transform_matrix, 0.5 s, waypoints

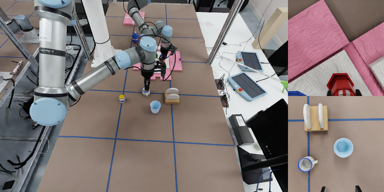R 396 -546 279, 0 0 -100, -1 -100 0, 55. L 531 -80 61, 0 -1 -100, -48 -87 1, 45. Camera 401 -1120 1004, -2 56 -83, 100 4 0
right matrix: 1.000 -0.010 0.001 0.396 -0.010 -1.000 0.004 -0.546 0.001 -0.004 -1.000 0.279; gripper: 0.055
left matrix: 0.875 -0.484 -0.003 0.531 -0.484 -0.875 -0.009 -0.080 0.002 0.009 -1.000 0.061; gripper: 0.045

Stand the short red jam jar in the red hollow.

right matrix: 1.000 -0.011 -0.002 0.396 -0.011 -1.000 0.003 -0.546 -0.002 -0.003 -1.000 0.278
left matrix: 0.879 -0.477 0.007 0.538 -0.477 -0.879 -0.009 -0.079 0.010 0.004 -1.000 0.048; gripper: 0.004
